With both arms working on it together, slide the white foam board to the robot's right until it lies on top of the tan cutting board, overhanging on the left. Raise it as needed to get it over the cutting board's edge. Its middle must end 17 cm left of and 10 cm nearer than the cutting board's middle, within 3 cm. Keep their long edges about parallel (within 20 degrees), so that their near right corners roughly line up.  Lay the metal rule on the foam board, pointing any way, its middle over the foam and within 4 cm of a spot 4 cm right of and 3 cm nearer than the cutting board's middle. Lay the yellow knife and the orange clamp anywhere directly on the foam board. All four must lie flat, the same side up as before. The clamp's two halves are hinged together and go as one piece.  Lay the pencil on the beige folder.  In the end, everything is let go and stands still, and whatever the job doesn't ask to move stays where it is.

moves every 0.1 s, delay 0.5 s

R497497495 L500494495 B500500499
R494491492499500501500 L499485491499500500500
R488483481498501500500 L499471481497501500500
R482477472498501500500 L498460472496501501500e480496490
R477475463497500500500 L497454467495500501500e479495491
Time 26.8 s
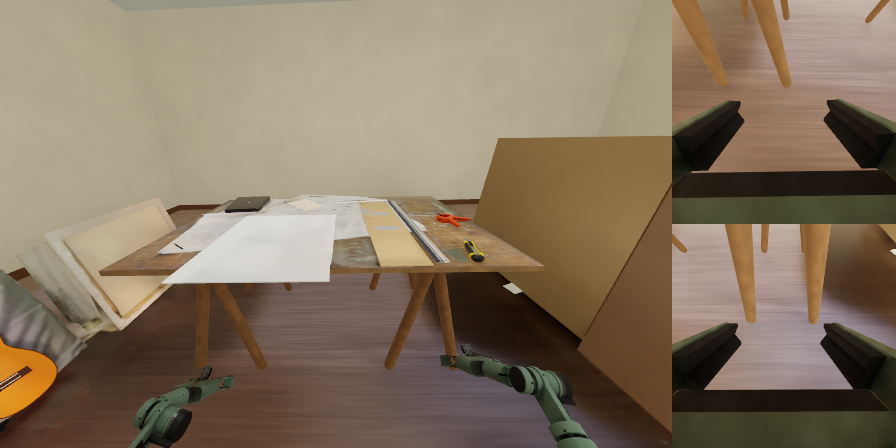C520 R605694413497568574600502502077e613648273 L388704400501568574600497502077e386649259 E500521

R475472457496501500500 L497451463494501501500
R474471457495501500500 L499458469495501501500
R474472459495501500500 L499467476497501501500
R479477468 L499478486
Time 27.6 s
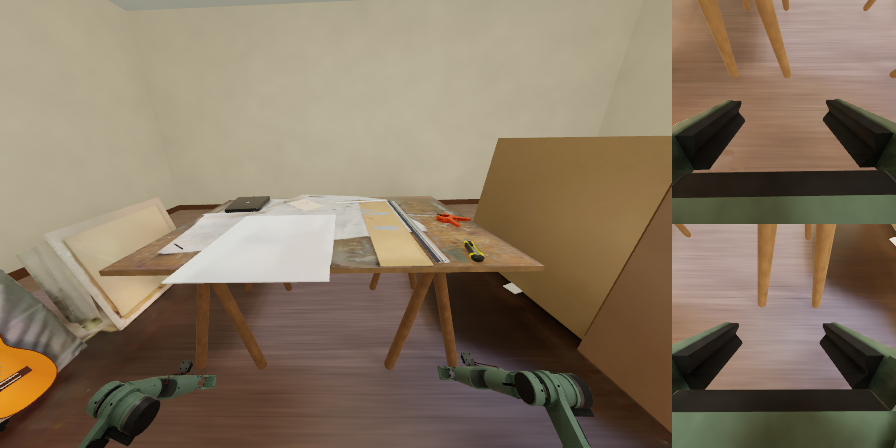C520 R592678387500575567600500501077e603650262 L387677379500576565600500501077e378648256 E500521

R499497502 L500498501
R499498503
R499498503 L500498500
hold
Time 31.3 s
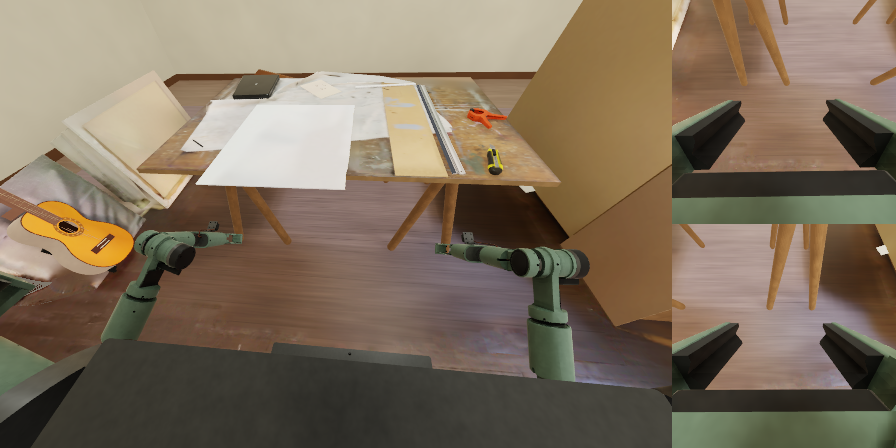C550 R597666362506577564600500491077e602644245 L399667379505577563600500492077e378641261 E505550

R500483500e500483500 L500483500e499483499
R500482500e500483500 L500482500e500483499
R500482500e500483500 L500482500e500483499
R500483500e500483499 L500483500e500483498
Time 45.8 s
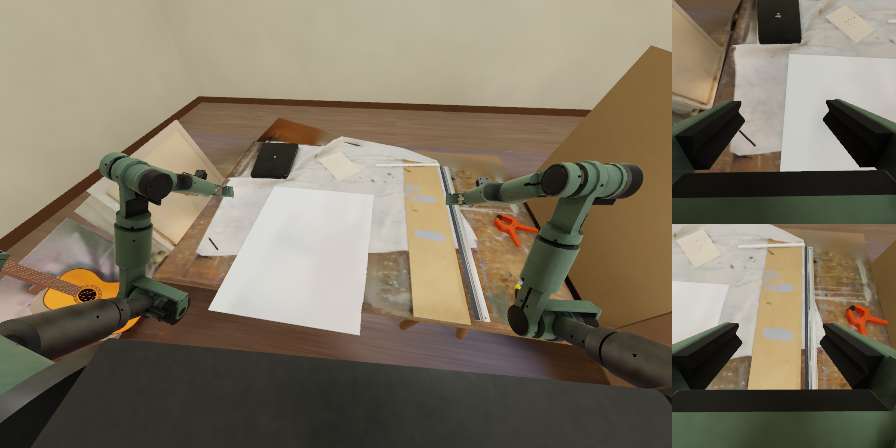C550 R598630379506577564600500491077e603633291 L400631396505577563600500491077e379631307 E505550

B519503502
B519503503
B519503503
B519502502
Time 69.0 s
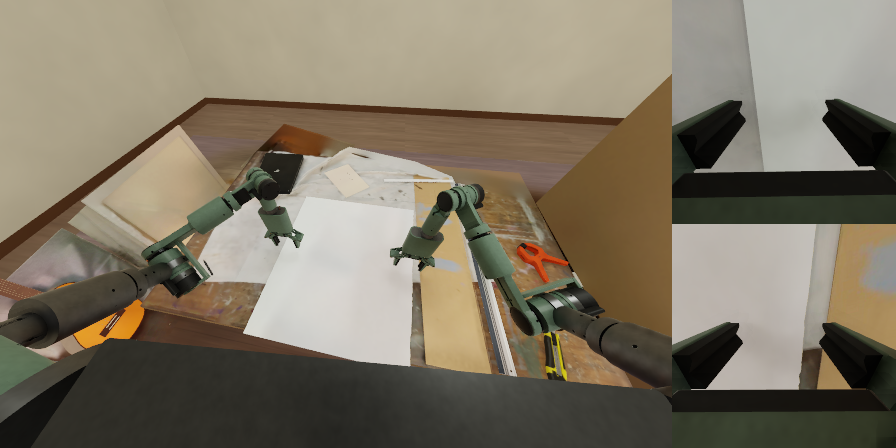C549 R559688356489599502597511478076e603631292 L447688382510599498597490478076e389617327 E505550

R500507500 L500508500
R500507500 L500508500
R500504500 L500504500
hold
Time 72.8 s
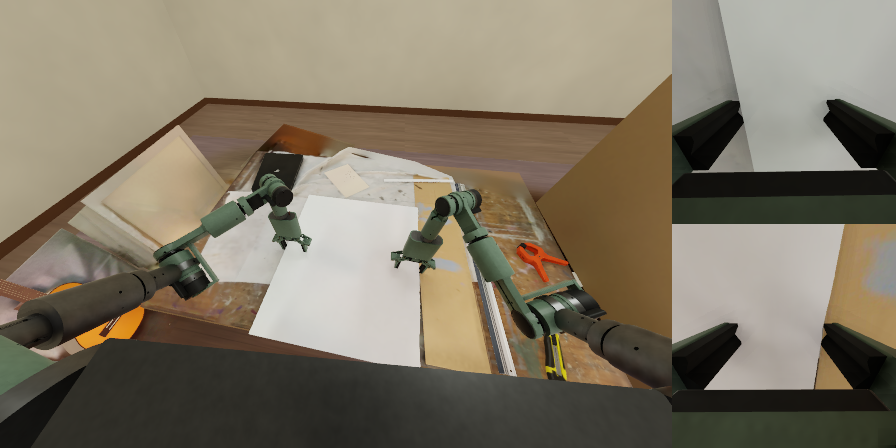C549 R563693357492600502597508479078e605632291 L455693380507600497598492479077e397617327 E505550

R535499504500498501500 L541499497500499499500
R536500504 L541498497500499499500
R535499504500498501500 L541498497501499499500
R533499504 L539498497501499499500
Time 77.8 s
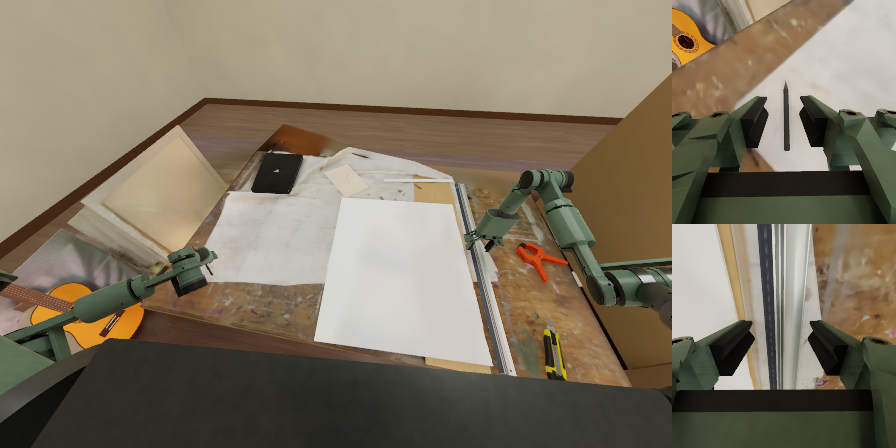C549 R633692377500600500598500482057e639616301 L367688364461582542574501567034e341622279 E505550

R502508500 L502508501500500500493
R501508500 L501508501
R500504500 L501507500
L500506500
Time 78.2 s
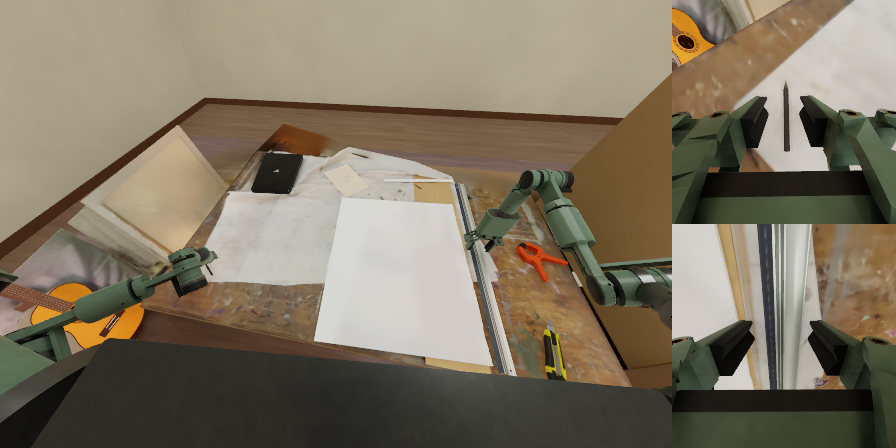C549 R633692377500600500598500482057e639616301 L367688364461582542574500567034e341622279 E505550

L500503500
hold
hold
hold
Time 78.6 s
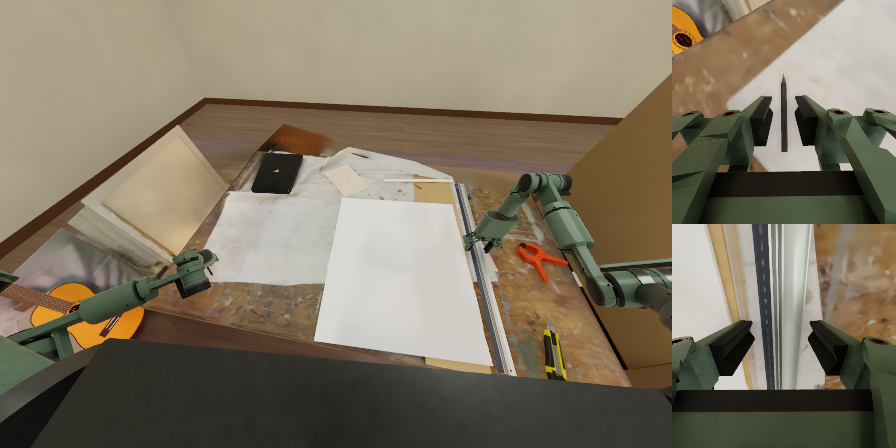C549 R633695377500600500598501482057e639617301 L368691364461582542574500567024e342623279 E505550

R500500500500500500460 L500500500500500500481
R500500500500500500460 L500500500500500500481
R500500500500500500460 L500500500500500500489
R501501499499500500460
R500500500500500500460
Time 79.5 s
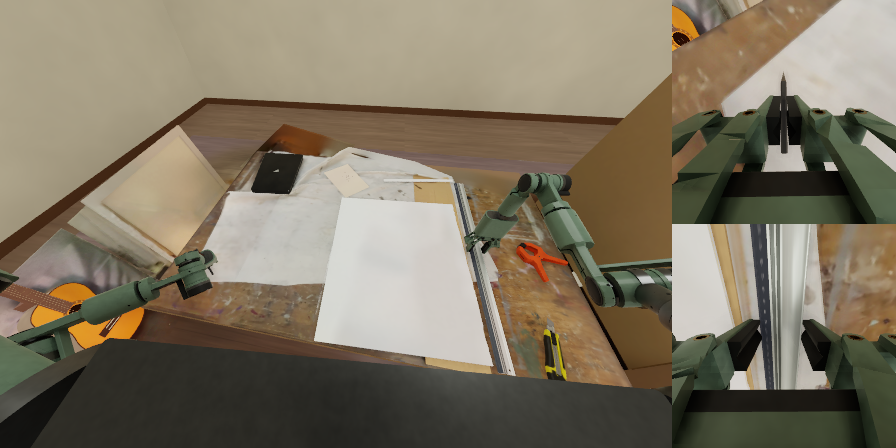C549 R633695378499600500598501482043e639617301 L368692364461582543574500567006e342623279 E505550

R499481501 L500477500
R499486500 L500482501
R500491501 L500490501
R500496501 L500496500
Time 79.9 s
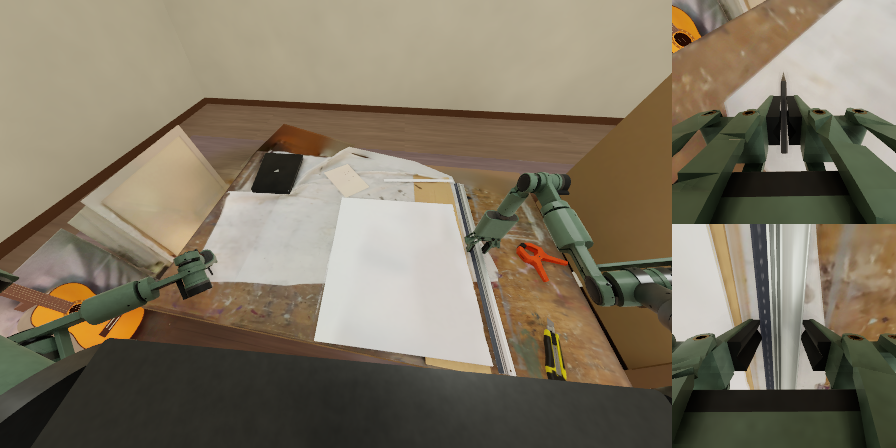C549 R633694377500600499598500483043e639616301 L369691364461582543574500567006e342623279 E505550

hold
hold
hold
R492499499
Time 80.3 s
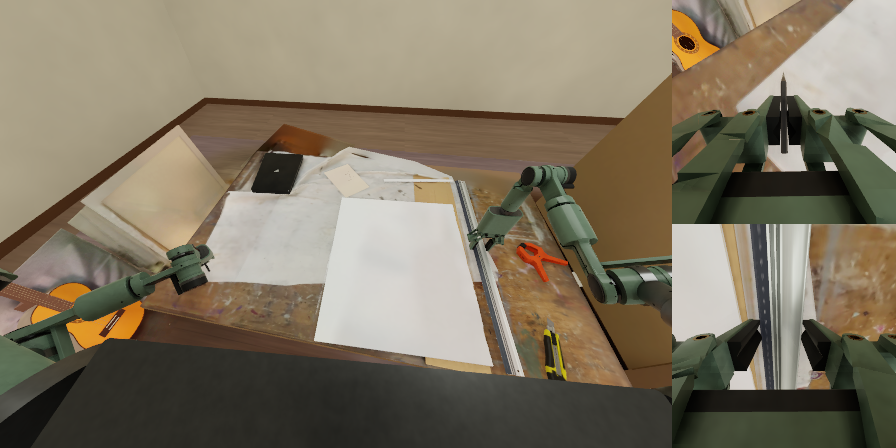C549 R633689376501600499599499483043e640615302 L369684363462582543574500567006e342622280 E505550

R486499499
R476500498
R469501497
R465500497
R465500497
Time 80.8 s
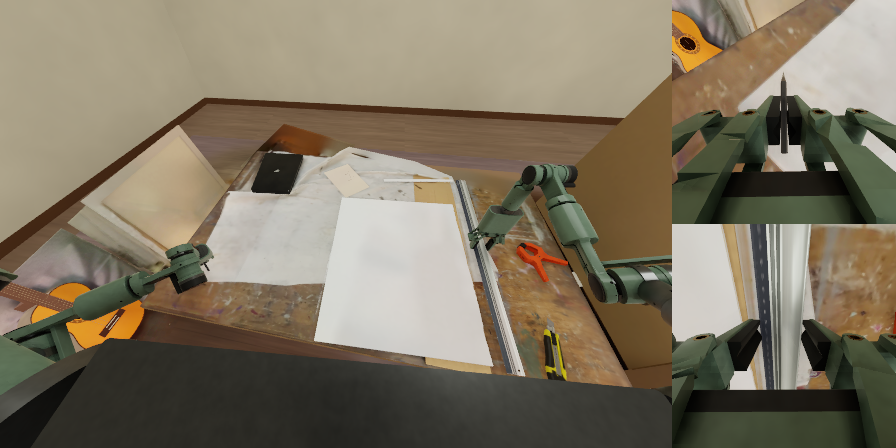C549 R633688377501600499599499483043e639615302 L369683363461582542574500567006e342622281 E505550

R468503497
R471504497
R483509498
R495514500
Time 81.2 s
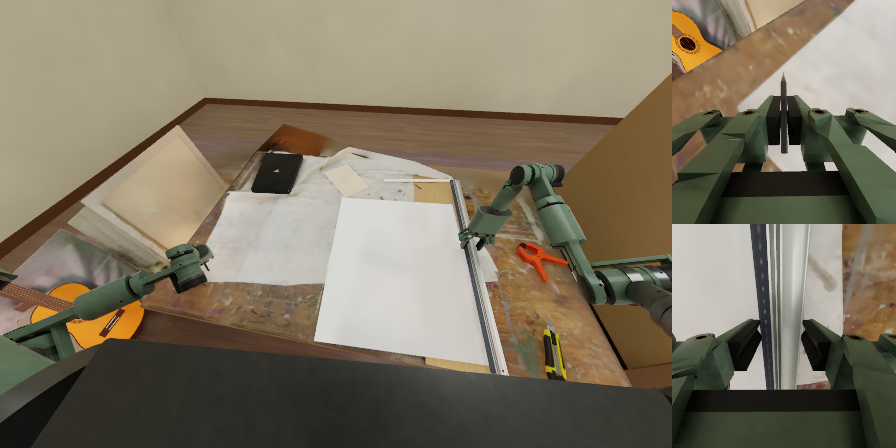C549 R624687376500600499598500482043e636617302 L369683363461582542574500567006e341622281 E505550

R499513500
R500509499
R500505500500499501518
R499502500500499501518
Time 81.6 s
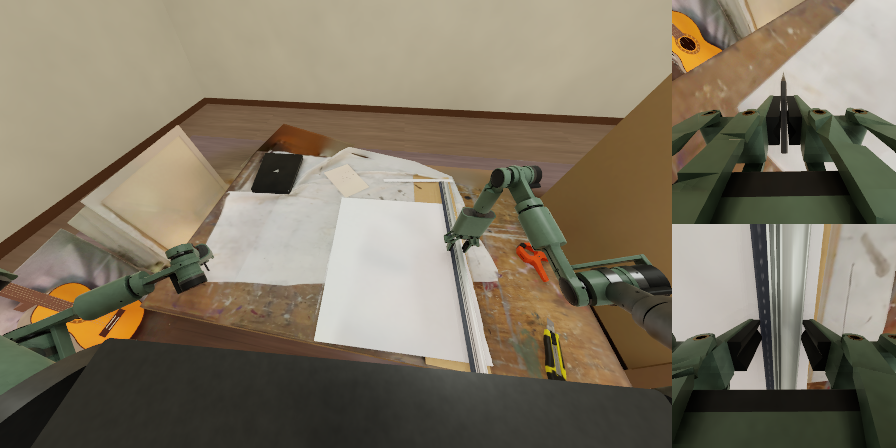C549 R609689375500600499598500483043e628620303 L369683363461582542574500567006e341622281 E505550

R500500500500500500517
R500500500500500500508
hold
hold
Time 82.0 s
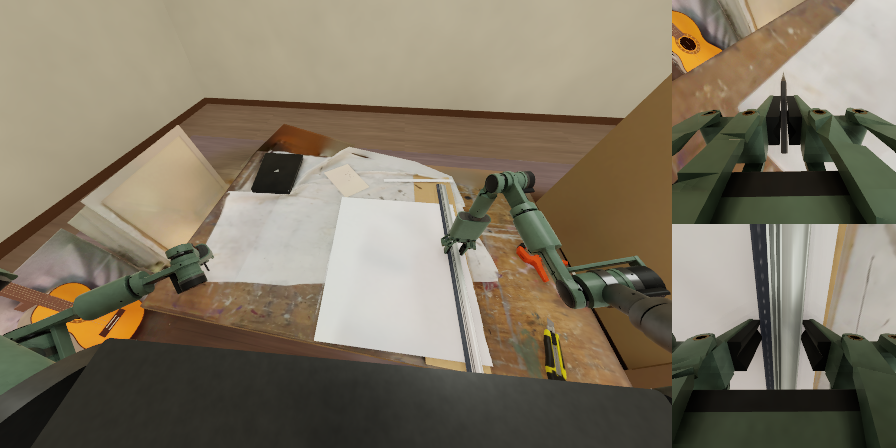C549 R609693375501600499599499483043e627621302 L369683363461582542574500567006e342622281 E505550

hold
hold
hold
hold
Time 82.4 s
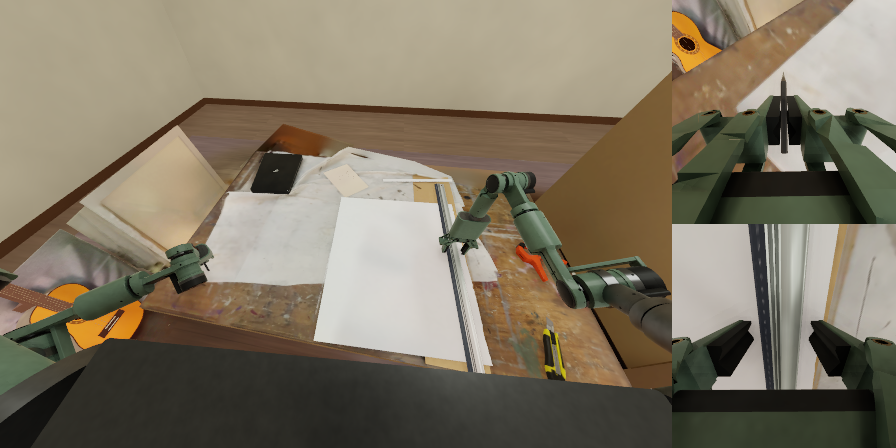C549 R609693375500600500599500484059e627621302 L369683363461582542574500567006e341622281 E505550

hold
R500492500
R500485500
R501476496500501500505
R504469493500501500505
R512480476499502500500
R520493459498503500500
R525500448497504500500
R527502443496505501500
R528502442496505501500
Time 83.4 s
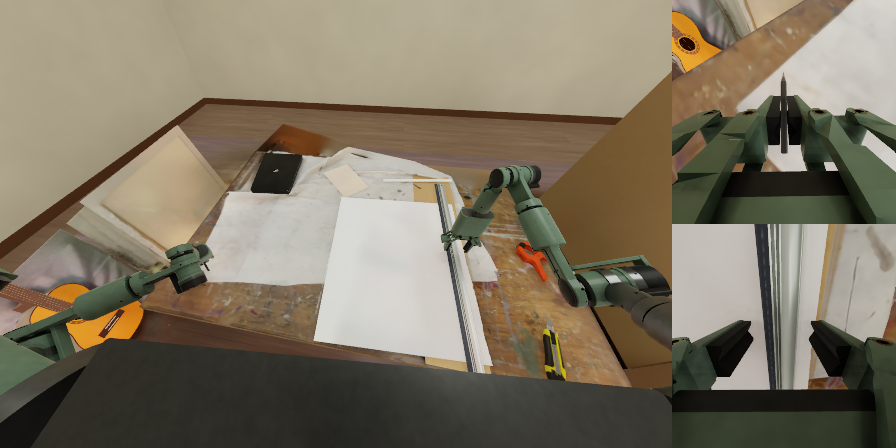C549 R609686373500600499599500483060e629620301 L369683363461582542574500567006e341622280 E505550

R528501441497504501500
R527502441497504501500
R528502441497505500500
R528501441496505501500
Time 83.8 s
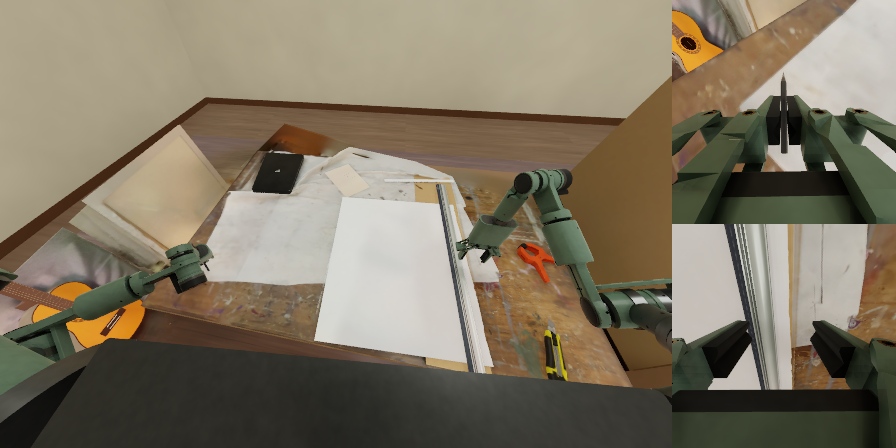C549 R617681356499600496598500478062e638624290 L369683363461582542574500567006e341622281 E505550

R528501441496505501500
R527501442497505500500e515499446
R527501441497504501500e513496444
R526502442496505501500
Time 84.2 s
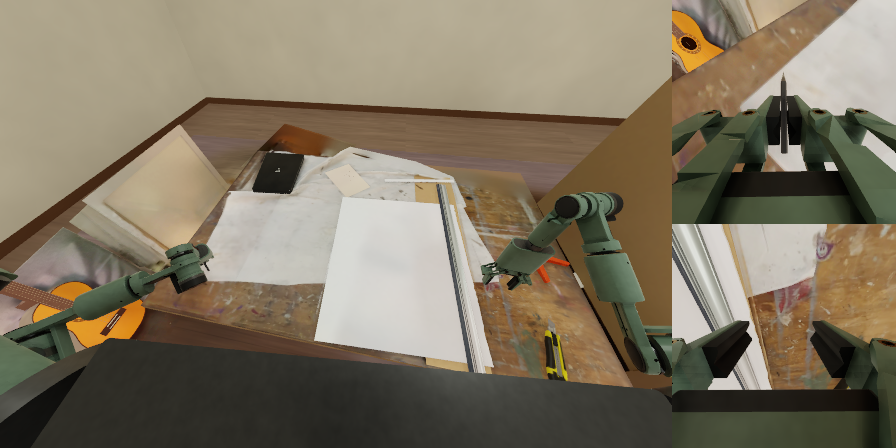C549 R627681334497600492596501472062e648628273 L369683363461582542574500567006e341622281 E505550

R526503444496505501500
R519512460498503501500
R512522472
R505518486
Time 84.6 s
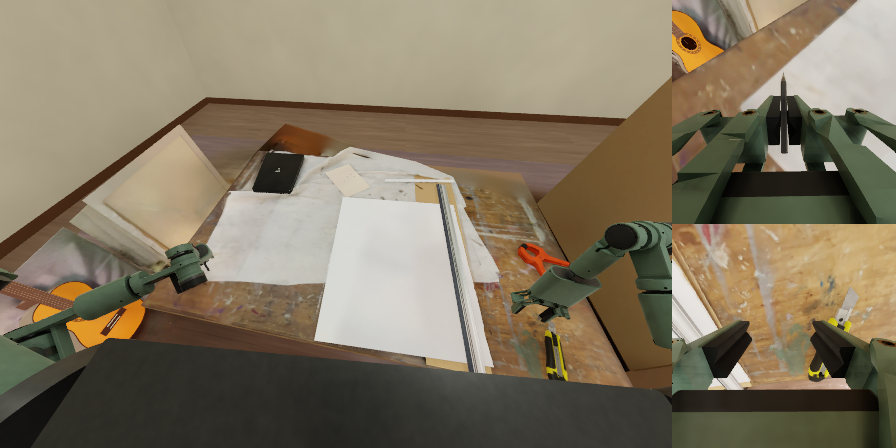C549 R640681306495599488593500464062e657628248 L369683363461582542574500567006e341622281 E505550

R501511495
R500505500
hold
hold
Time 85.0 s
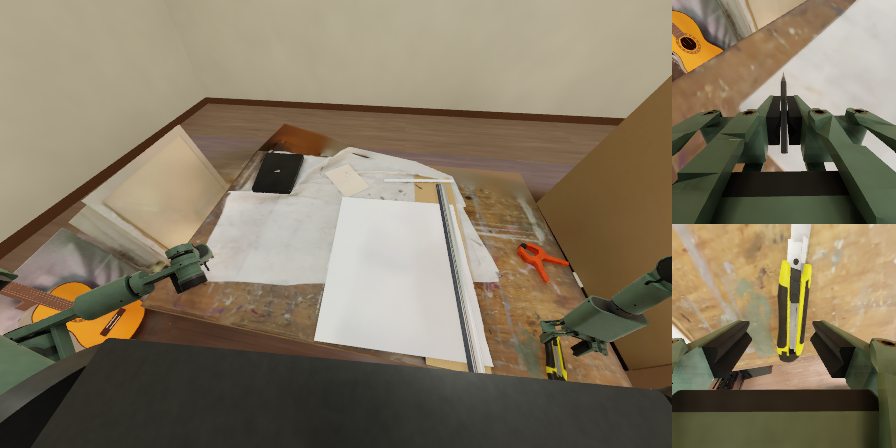C549 R650684287493599485591500459062e661624228 L369683364461582542574500567006e342622281 E505550

hold
R502504499499501499500
R503507498
R501508499
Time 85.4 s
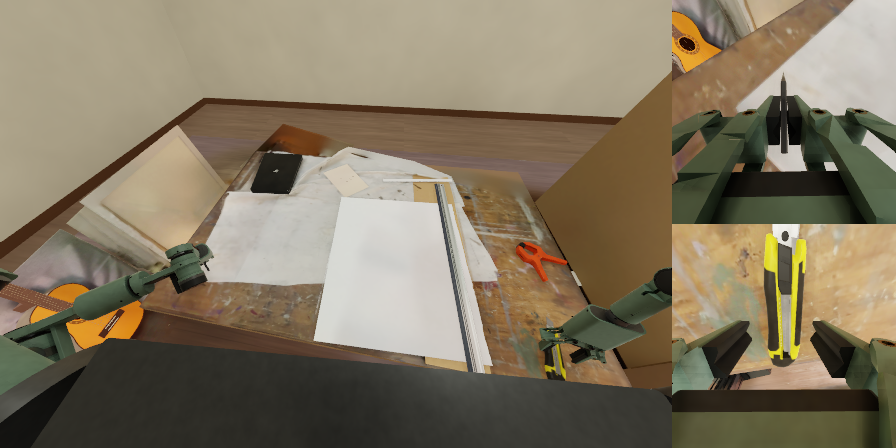C549 R650688285492599485591500458062e660624224 L369683363461582542574500567006e341622281 E505550

R500509499
R500508499
R500507500
R500504500
hold
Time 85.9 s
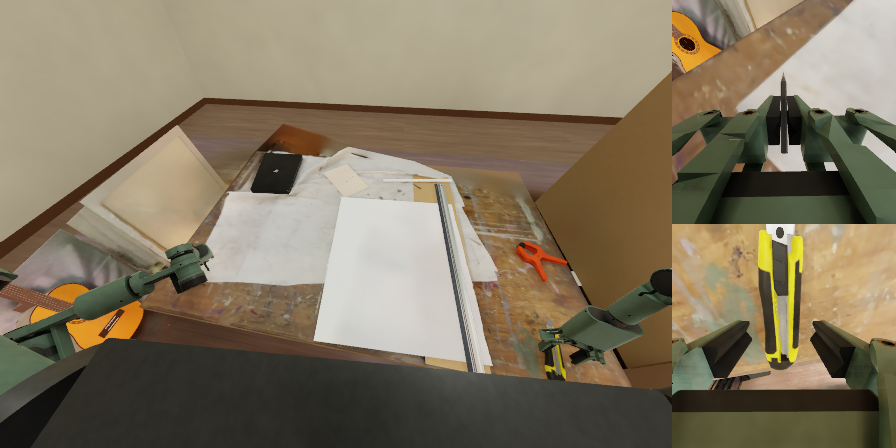C549 R651690285493598484591499458062e659624224 L369683363461582542574500567006e341622281 E505550

hold
hold
R500500500500500500460
R500500500500500500460
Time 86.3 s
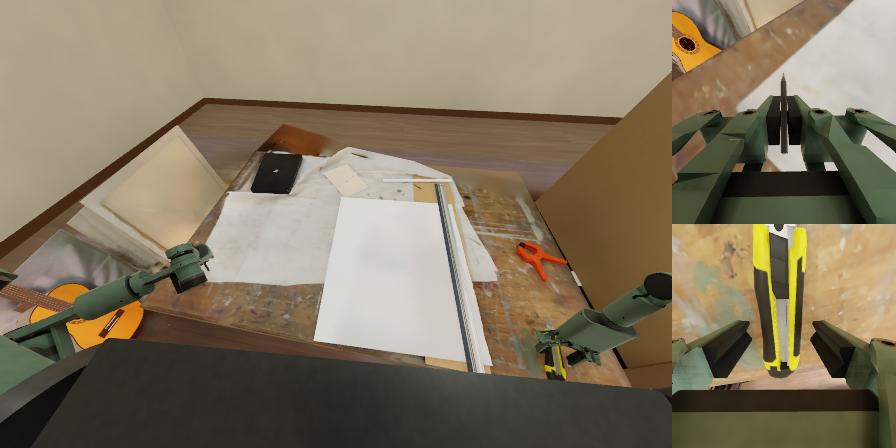C549 R651693285493598484591499457062e658625223 L369683363461582542574500567006e341622281 E505550

R500500500500500500460
R500500500500500500460
R500500500500500500460
R500500500500500500460
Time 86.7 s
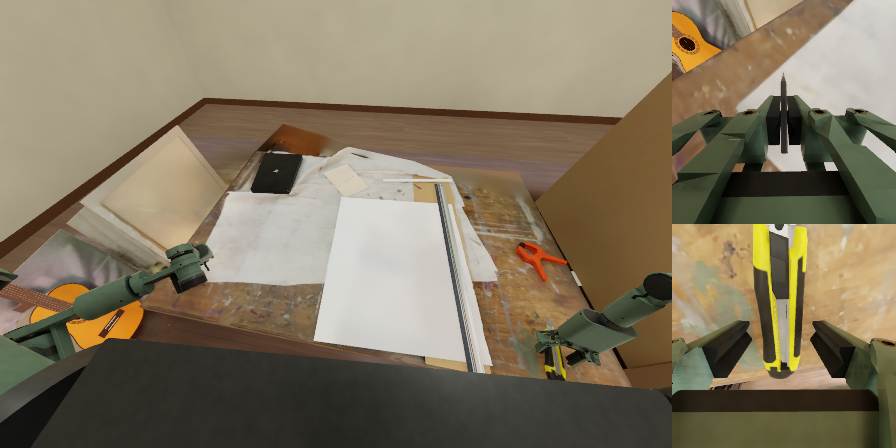C549 R651694285493598484591499457057e658625223 L369683363461582542574500567006e341622281 E505550

R500494500
R500488500
R500481500
R500477501
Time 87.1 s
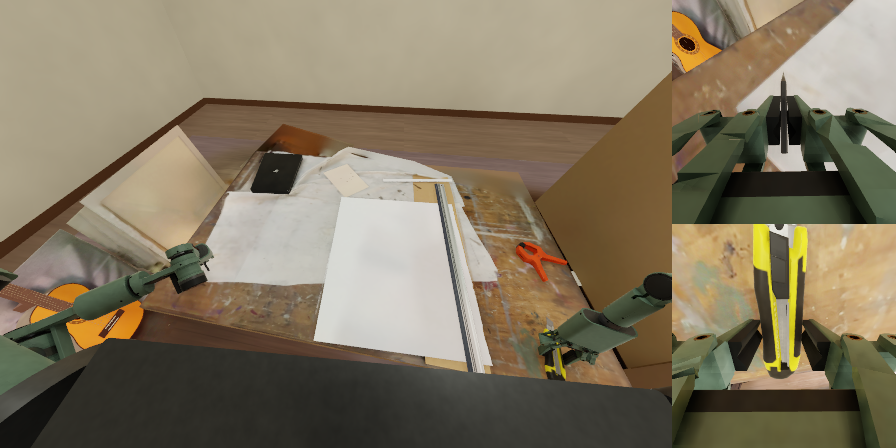C549 R651694285493598484591499457042e658625223 L369683363461582542574500567006e341622281 E505550

R500483501
R500490501
R500496500
hold
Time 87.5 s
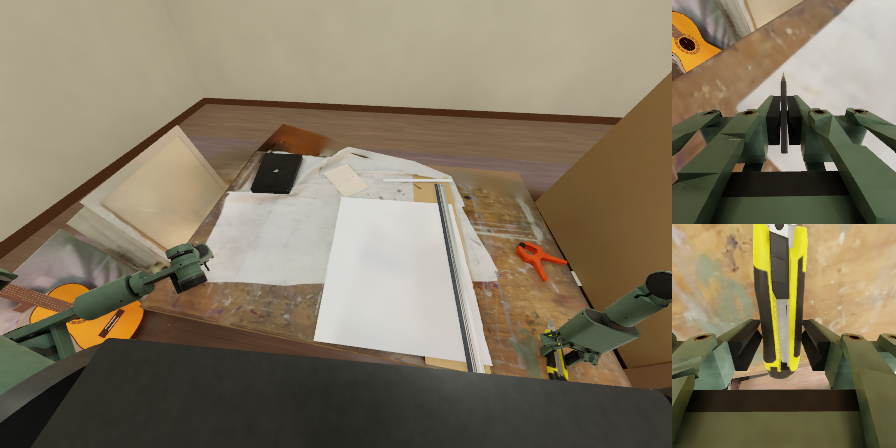C549 R651691283493598483591499458042e659624223 L369683363461582542574500567006e341622281 E505550

hold
hold
R493500504
R486500507
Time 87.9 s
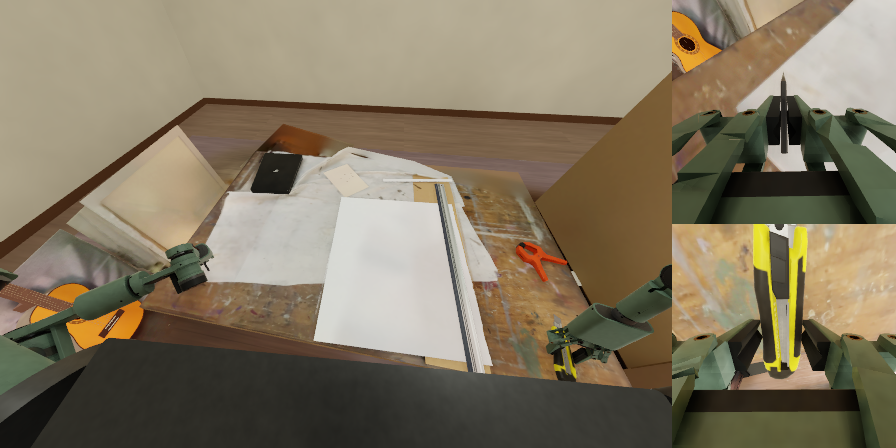C549 R651685284493598483591499458042e661623225 L369683363461582542574500567007e341622281 E505550

R472499514
R460500518
R451500523
R445500526
R443500528
R442499528
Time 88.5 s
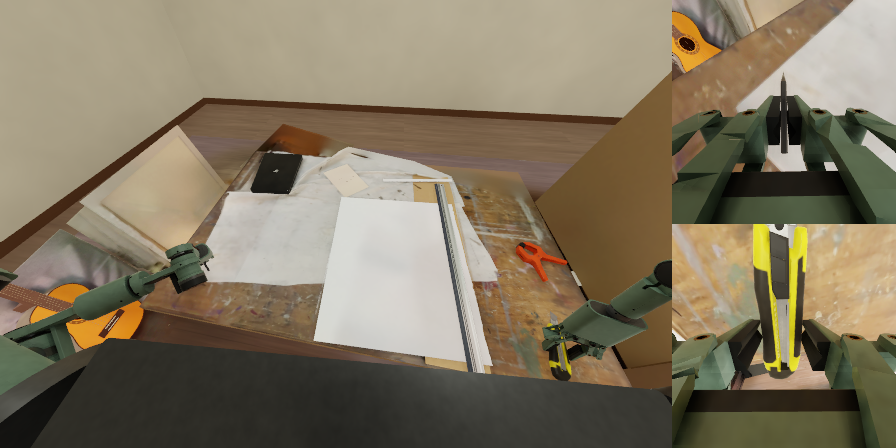C549 R647684286493598484590499457042e659625229 L369683363461582542574500567007e341622281 E505550

R442499528
R441499528
R442499528
R442499527
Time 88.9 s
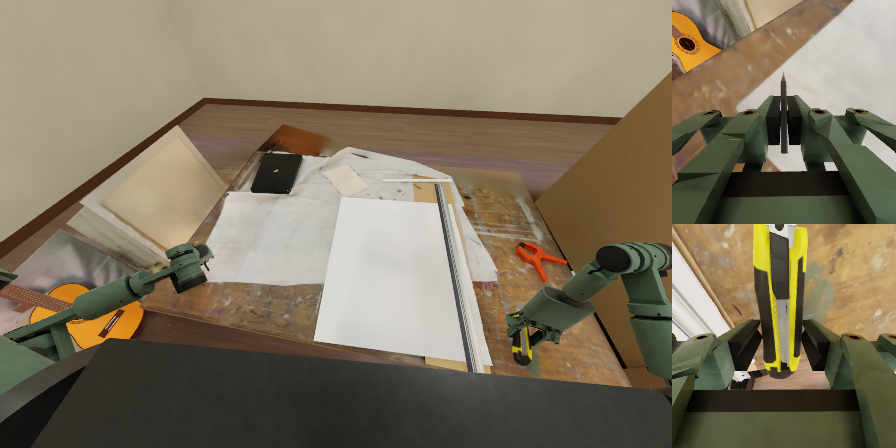C549 R625684296493598483590499457042e647633243 L369683363461582542574500567007e341622281 E505550

R444499527
R444500526
R455503521
R465506516
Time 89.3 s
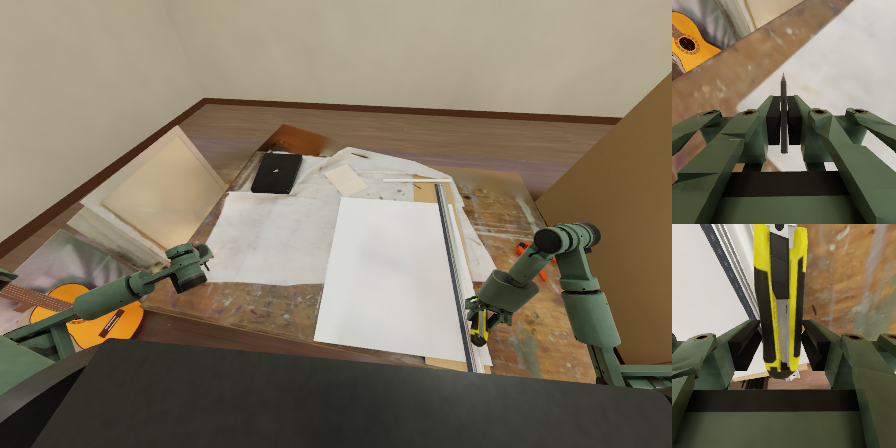C549 R600684308493598484590499457042e630639260 L369683363461582542574500567007e341622281 E505550

R482512508
R495517502
R500514500
R500510500
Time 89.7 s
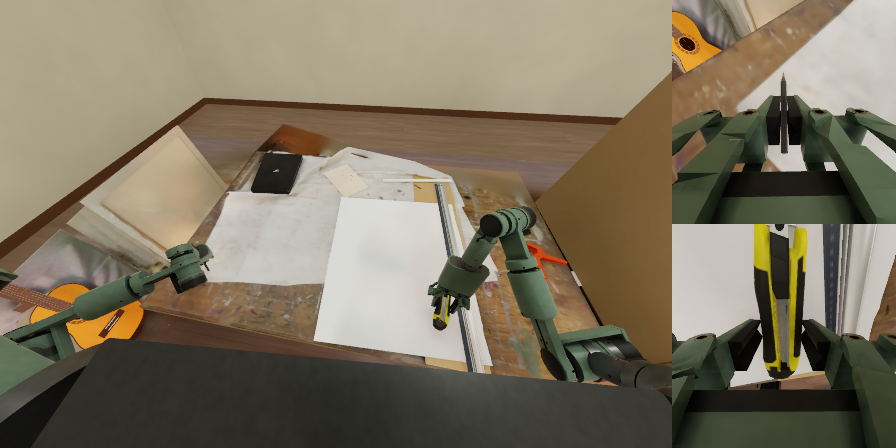C549 R577684319493598484591499458042e613639272 L369683363461582542574500567007e341622281 E505550

R500506500500501500516
R500502500500501500516
R500500500500500500515
R500500500500500500508
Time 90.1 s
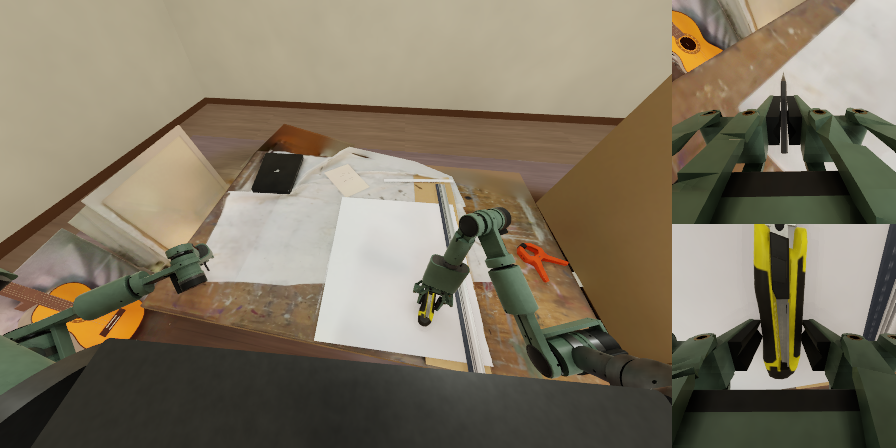C549 R570690322493598484590500457042e608639274 L369683363461582542574500567007e341622281 E505550

hold
hold
hold
hold
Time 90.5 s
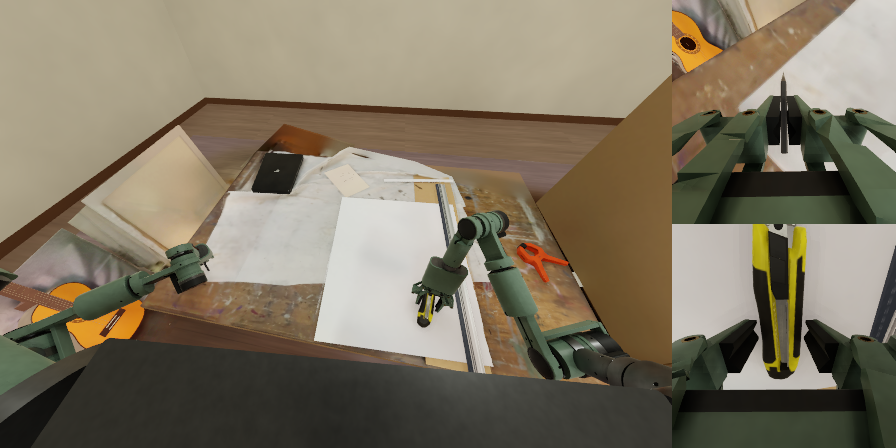C549 R570692322493598484590500457050e608639273 L369683363461582542574500567007e341622281 E505550

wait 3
R500493501 L505500507500502500500
R501486502 L510499513500505500500
R505477507500500500486 L520497526500509500500
R507470510500500500485 L529497537500512500500
R520480521502502499489 L537496547501515499500
R534493531503504498500 L541496551500517499500e519500531
R542498536503506498500 L542496552500517500500e522500531
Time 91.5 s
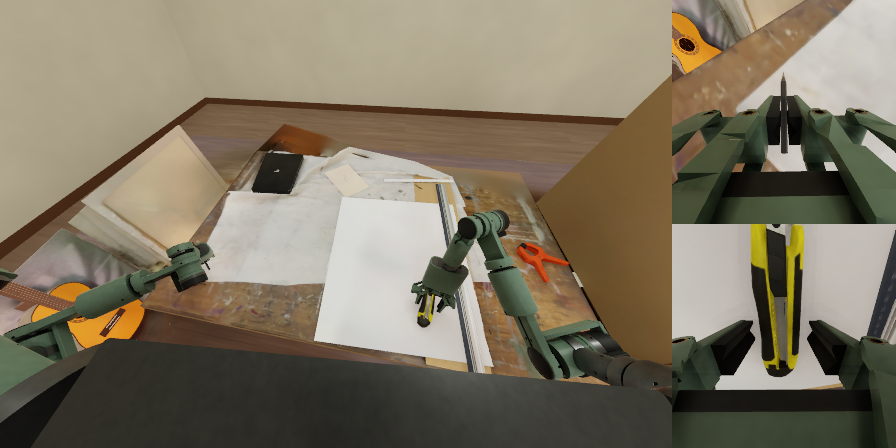C549 R570690321493598483591499457056e608639274 L370683365462582543576500565007e342622283 E505550

R545499539503506498500 L542496552501516499500
R546499540503506498500 L542495552501516499500
R545499540503506498500 L542494552501517500500
R546500539503506498500 L543494552500517499500
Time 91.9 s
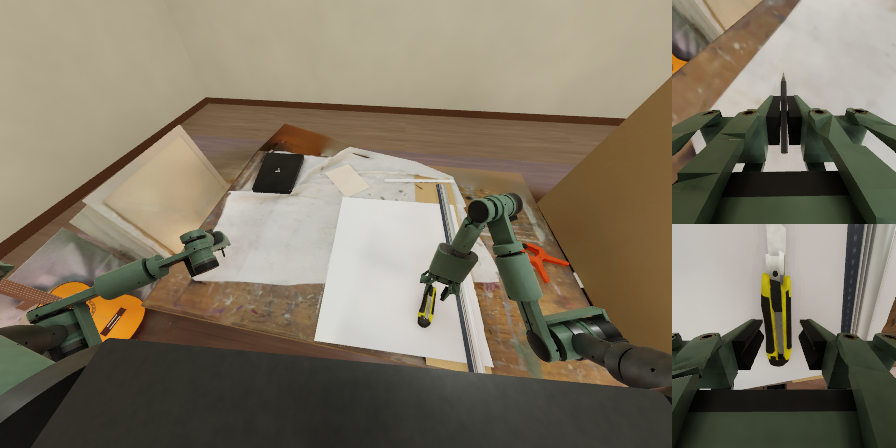C549 R576681328494599485590499456039e611636282 L383682382472582550588501548007e346621294 E505550

R546499539503506498500 L542495551500517499500
R546499540502506498500 L542494552501517500500e529491530
R546499540503506498500 L542494552501516499500e533490530
R545499538503506498500 L536496542500513499500
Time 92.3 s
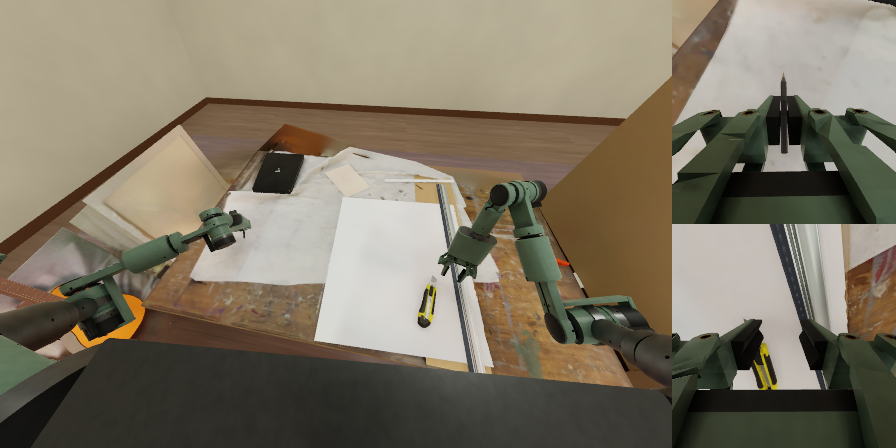C549 R593681343495599489586499449040e620632288 L398681402483582555596501528007e353619306 E505550

R544499538503506498500 L530495535500511499500
R535499531503504499500 L520497523500507499500
R527498525502503499500 L512497514500504499500
R518499516e500490511 L507498506
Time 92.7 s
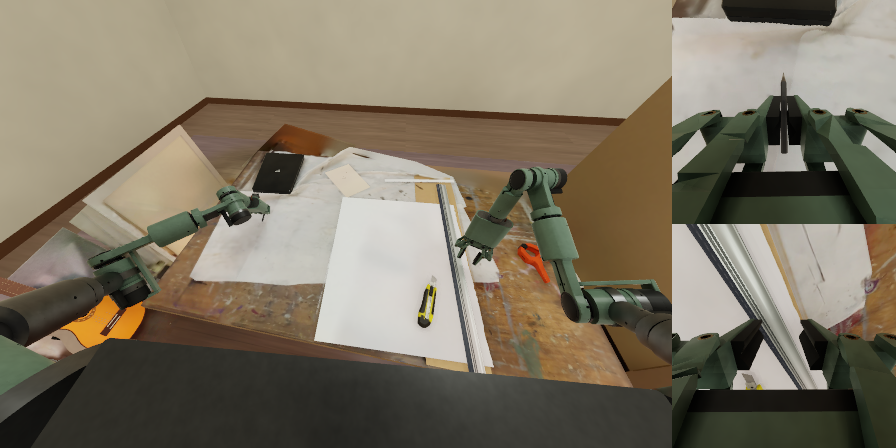C549 R615681362498600494581498441040e629624296 L418680426500582557600502497006e365613321 E505550

R511499510501502500500 L502499502
R504499505
hold
hold
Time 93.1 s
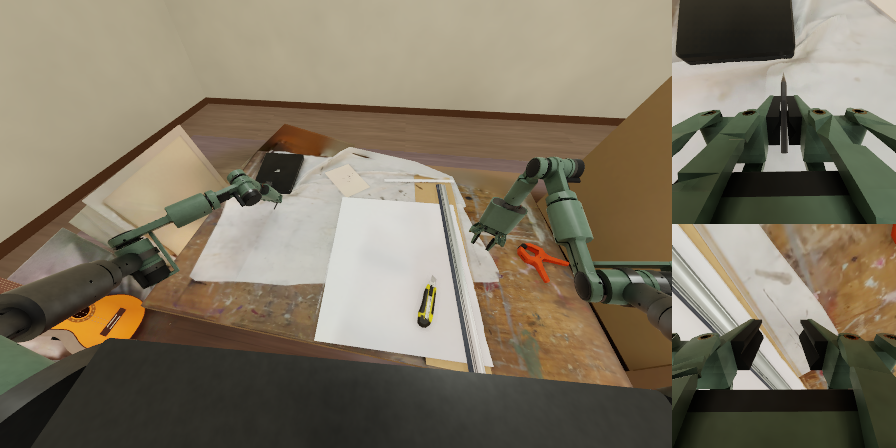C549 R632682376500600498576499435040e634616303 L429678440509582556599500483006e373608330 E505550

hold
B505500494
B509501489
B514501484
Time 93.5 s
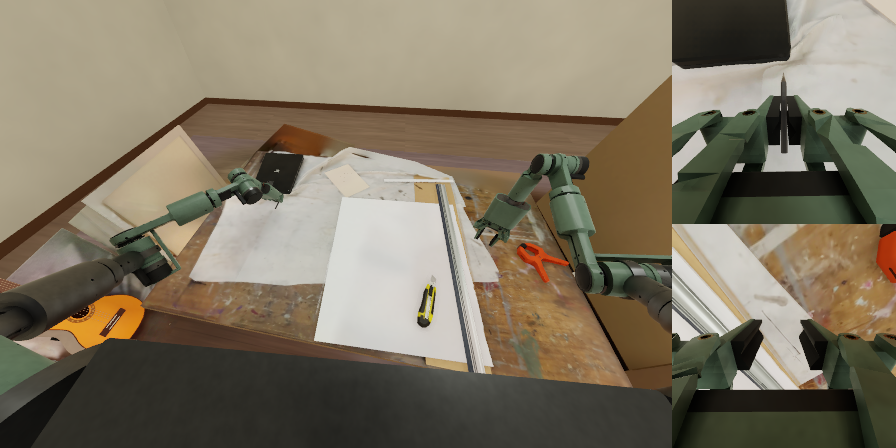C549 R636681380500600499575499434040e634614306 L429678440510582556598500482006e374608331 E505550

B517501482
B518501479
B519501479
B519502479
B519502479
B518502478
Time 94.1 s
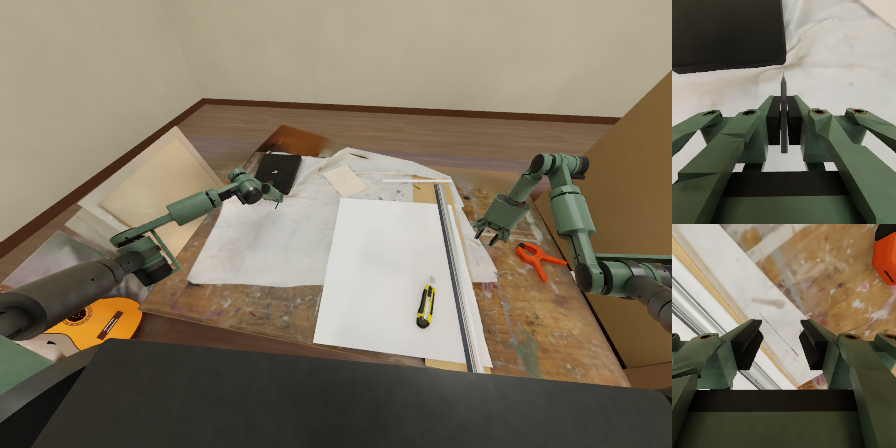C550 R633683380500600499574499433040e631616306 L427680441510582556598500482006e371610332 E505550

B518502478
B518502478
B518502478
B518502479
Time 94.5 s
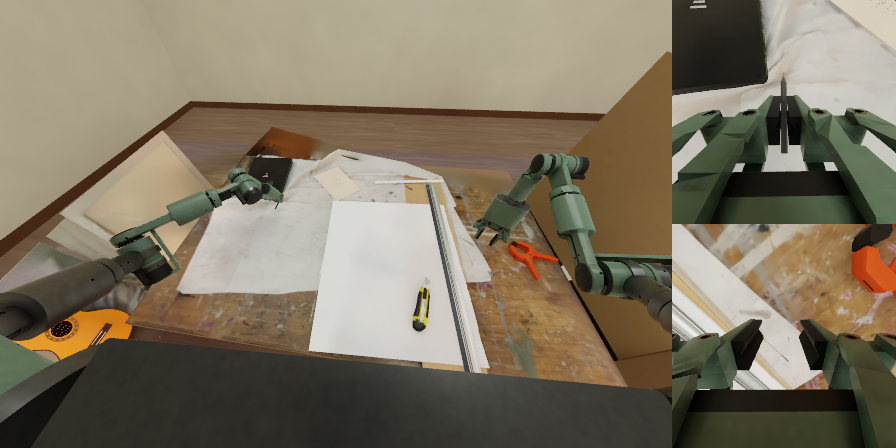C549 R635682381500600499575499434040e633614307 L428678441510582556598500482006e373608332 E505550

B518502479
B518502479
B518502479
B518502479
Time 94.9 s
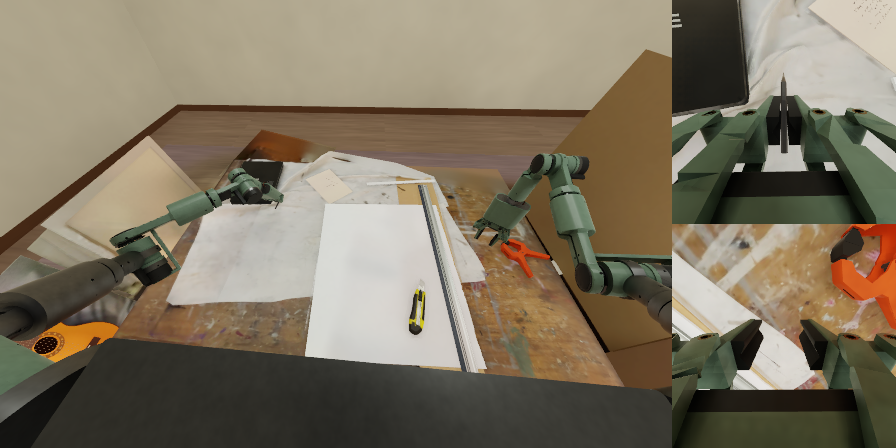C549 R635679381500600499574499433040e633611307 L429676442510582556598500482006e373605333 E505550

B518502479
B518502478
B519502478
B519502478
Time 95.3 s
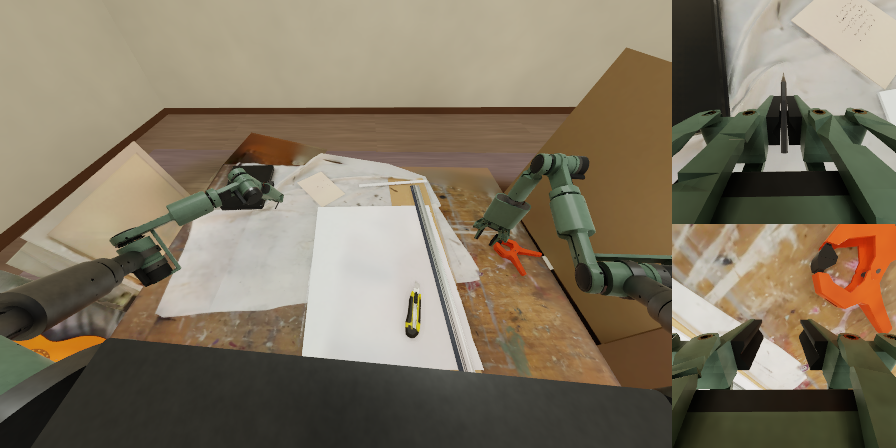C550 R637681376500600499574499433040e635613302 L431678438511582556598500481006e375608330 E505550

B519502478
B518502479
B518502479
B518501479
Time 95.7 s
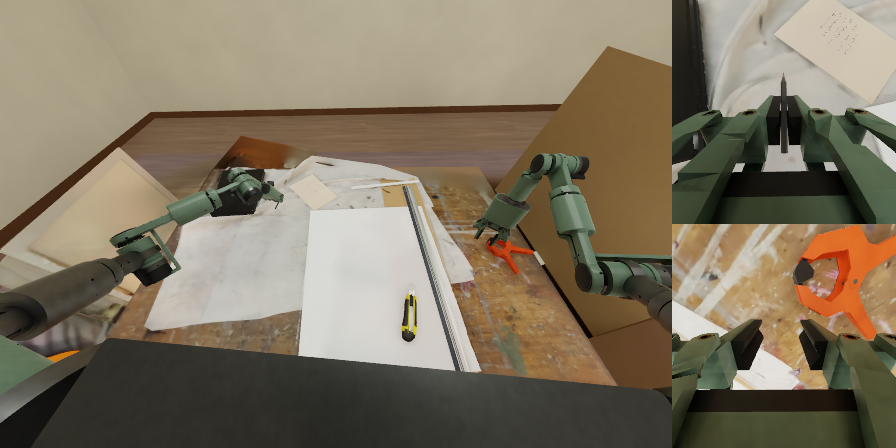C549 R637679378500600499575499434040e635611304 L430676437510582556598500482006e375605327 E505550

B518501479
B518501479
B518501478
B518500478
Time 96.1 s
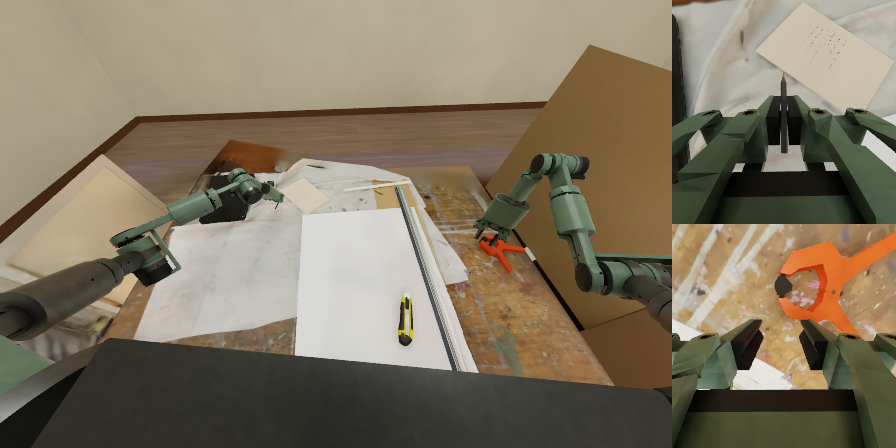C549 R641682379500600499574499433040e639615305 L434679440510582556598500482006e379609331 E505550

B518500478
B519500478
B519500479
B514500484
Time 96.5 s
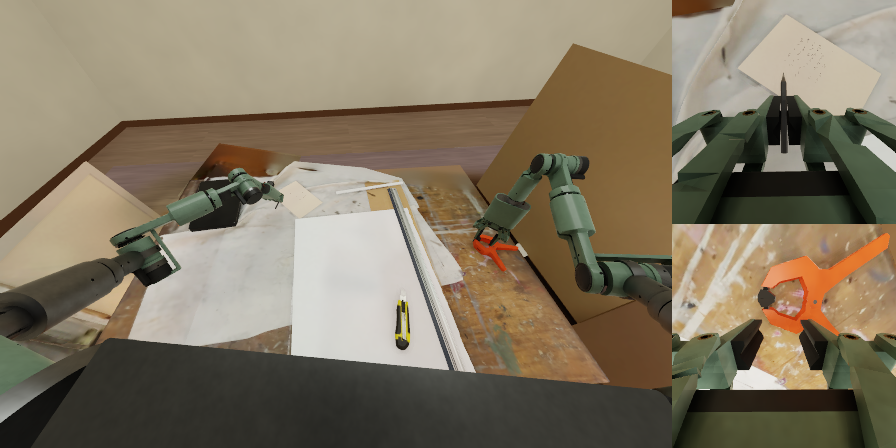C550 R637685377500600499574499433040e635617303 L431681439511582556598500481006e375611330 E505550

B509500490
B505499494
hold
hold
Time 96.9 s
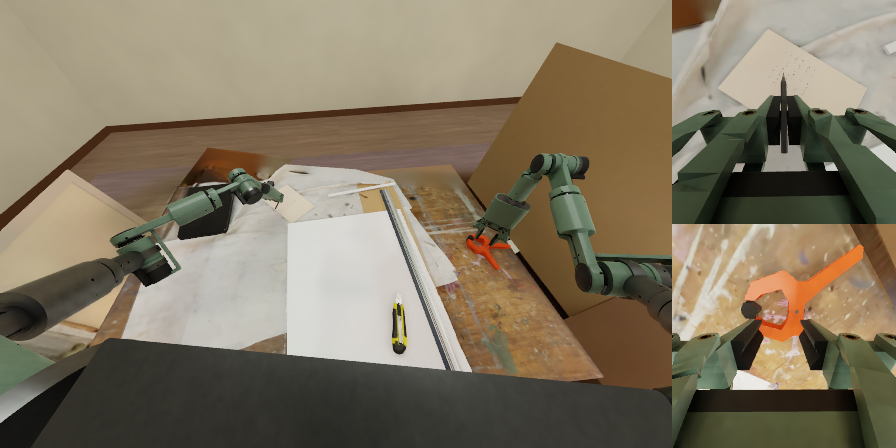C550 R635682378500600499574499433040e633614304 L429678440511582556598500481006e373608331 E505550

hold
hold
hold
R501507500500499499500 L501507500
